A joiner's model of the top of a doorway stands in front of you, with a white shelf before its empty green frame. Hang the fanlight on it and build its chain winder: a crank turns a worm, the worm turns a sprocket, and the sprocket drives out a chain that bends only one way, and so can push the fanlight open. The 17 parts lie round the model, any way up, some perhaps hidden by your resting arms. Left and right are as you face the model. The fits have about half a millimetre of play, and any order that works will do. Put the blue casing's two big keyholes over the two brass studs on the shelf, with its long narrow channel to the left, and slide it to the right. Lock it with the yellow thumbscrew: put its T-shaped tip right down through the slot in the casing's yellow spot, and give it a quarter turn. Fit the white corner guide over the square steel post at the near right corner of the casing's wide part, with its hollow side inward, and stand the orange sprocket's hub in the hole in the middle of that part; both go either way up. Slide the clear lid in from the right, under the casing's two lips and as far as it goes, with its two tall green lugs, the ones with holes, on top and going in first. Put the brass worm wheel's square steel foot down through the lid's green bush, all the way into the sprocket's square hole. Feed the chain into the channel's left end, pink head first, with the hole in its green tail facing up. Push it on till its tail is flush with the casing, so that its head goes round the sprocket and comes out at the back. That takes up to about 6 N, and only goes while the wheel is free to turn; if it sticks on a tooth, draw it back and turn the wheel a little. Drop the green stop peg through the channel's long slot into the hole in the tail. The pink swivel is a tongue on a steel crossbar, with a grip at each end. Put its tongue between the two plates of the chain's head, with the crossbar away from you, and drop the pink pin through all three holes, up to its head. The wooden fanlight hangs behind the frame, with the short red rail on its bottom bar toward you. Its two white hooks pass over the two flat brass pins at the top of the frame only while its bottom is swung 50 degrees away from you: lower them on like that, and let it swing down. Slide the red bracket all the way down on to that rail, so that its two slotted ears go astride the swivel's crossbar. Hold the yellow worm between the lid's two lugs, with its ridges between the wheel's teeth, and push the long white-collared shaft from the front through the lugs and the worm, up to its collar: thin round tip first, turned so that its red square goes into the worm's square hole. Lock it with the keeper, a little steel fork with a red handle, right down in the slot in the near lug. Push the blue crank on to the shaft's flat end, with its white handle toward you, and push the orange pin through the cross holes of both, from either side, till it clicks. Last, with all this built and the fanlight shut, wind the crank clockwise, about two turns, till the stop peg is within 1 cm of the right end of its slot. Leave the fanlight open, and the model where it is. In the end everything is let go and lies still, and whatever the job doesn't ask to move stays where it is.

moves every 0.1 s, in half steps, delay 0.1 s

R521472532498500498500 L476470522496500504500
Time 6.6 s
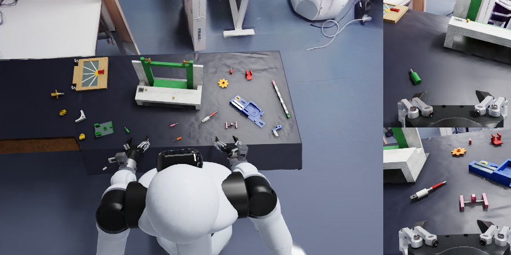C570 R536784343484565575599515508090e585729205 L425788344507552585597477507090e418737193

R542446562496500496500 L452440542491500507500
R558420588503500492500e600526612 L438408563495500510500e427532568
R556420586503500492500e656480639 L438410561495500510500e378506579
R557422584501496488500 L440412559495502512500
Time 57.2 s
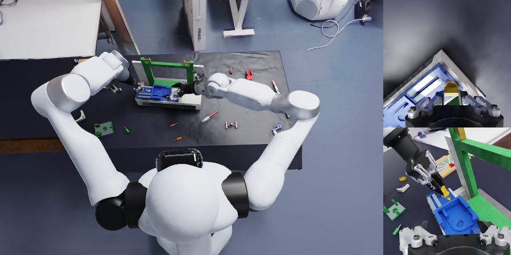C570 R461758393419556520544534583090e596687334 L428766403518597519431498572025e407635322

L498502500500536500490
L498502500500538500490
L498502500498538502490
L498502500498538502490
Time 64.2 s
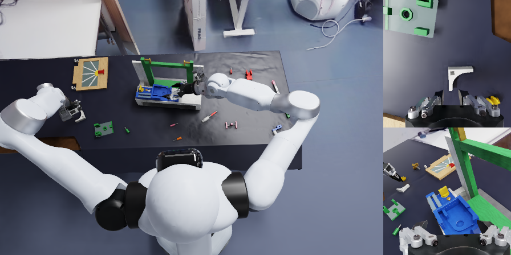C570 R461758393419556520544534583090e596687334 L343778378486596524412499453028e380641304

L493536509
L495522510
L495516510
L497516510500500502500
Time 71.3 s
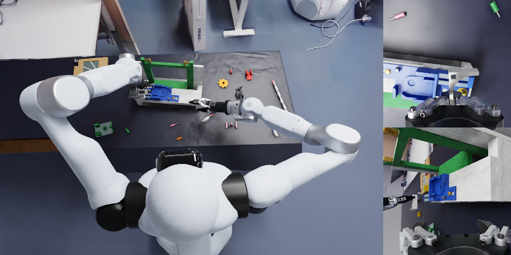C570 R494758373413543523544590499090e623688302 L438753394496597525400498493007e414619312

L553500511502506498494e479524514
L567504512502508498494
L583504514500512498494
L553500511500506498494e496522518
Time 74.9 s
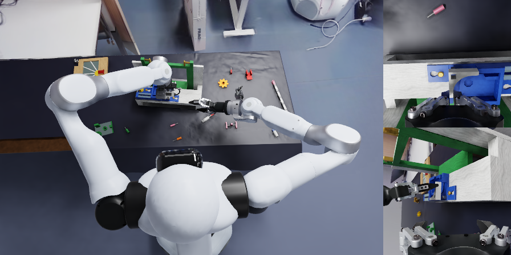C570 R493758373413543523544590499090e623688302 L468763397502596526400500509007e410640326

L500506502
L500506502
L500506502
L500506502e488516503
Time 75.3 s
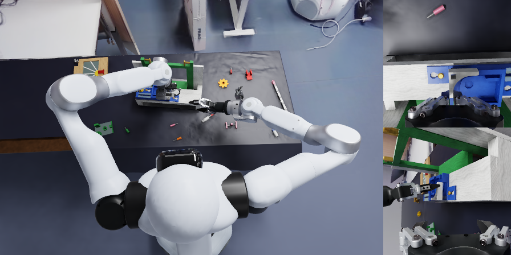C570 R493758373413543523544590499090e623688302 L468764398502596526400500509007e409641326

L500510502e487520505
L502514500
L502512500
L500512500
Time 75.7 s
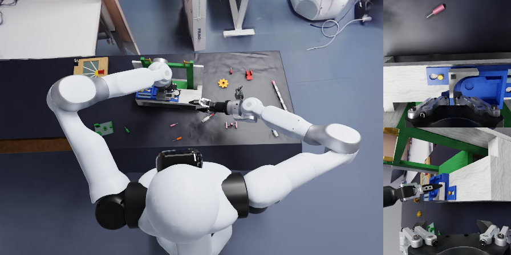C570 R493758373413543523544590499090e623688302 L468766398502596527400500509007e408643327

L500512500
L500514500
L500510500
L500506500
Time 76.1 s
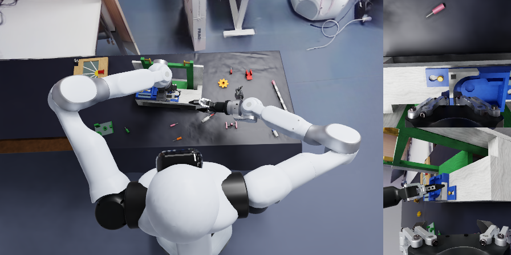C570 R493758373413543523544590499090e623688302 L468767398502596527400500509007e408644328

hold
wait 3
R517508516499506486500 L500502500500500500514
R533516533499512472500 L500502500500500500512
R540510548501514468492 L500502500500500500509
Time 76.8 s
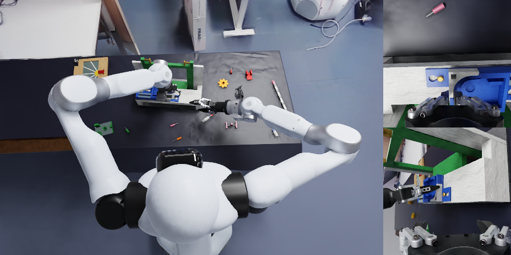C570 R496760375417550525551586496090e623688302 L468768398502596527400500509012e408645328

R542510550499512468492
R541514552499512470480 L500488498
R545514558499514468484 L499478494
R531508539500508482490e493508511 L499480494e487498493
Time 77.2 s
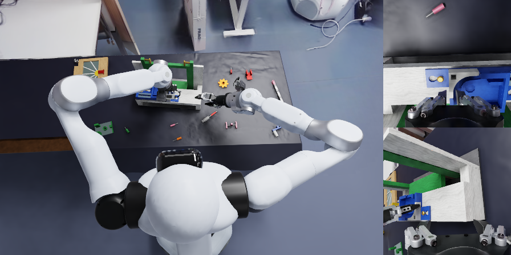C570 R506765385437571531572569488070e621685306 L468767397502596527400500509017e408644327

R527506539501508484483e491512513 L501468492e483492488
R546524546498512474485 L503456486
R529510539500508480490 L505462490
R532506543500510480484 L502482496
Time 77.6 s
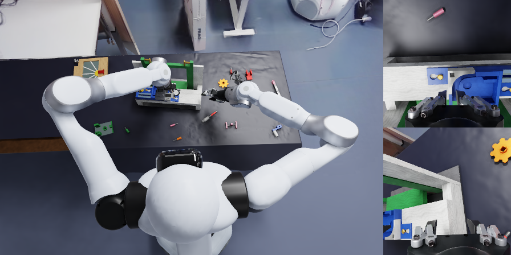C570 R511768392448578534579559485055e619686310 L467761396502596527400500509017e406642325

R546516550498512474485 L501496494
R532510541500508482490e484514523 L500498496
R535514539500510480485e482520524
R544520548498512474488
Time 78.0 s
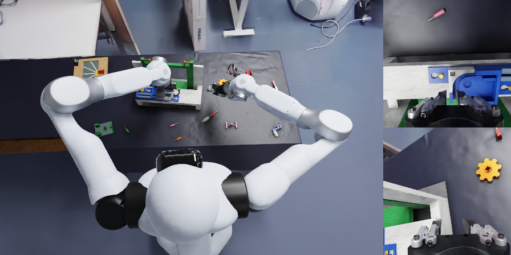C570 R520771400465587536587544478036e615686316 L467760396502596527400500509017e405641324

R527510539500508482491
R534510541500510480495
R546520546497512472500
R529512537498508480500e471522527
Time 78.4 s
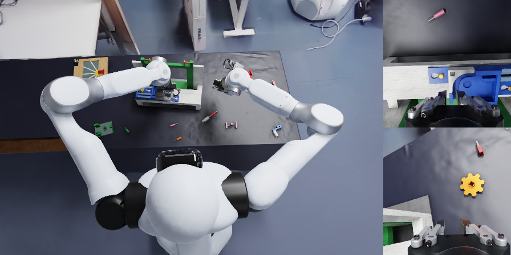C570 R526774407481591536591530472027e610688321 L467760395502596527400500509017e405641324

R529508533499508484500e476528520
R529512529500510482500
R525510530500510482500
R518508522499506488500
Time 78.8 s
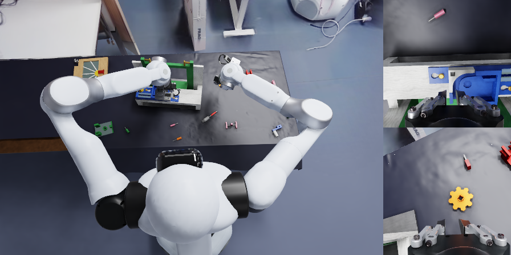C570 R532777414497593536593516466026e603691328 L467760395502596527400500509017e405641324

R520506520499506488500
R518506518499506488500e481516514
R512504517501504490500e483518510
R513506513499504492500
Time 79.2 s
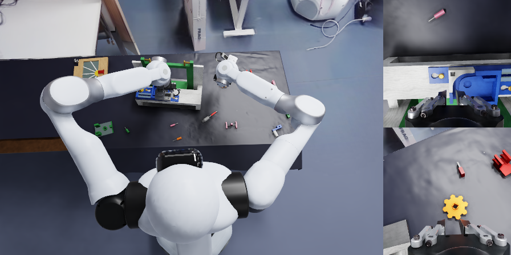C570 R535778417505593535593509464026e599692331 L468760395502596527400500509017e405641324

R513504513499504492500
R513504513501504492500
R515504513501504490500
R509502509499504494500
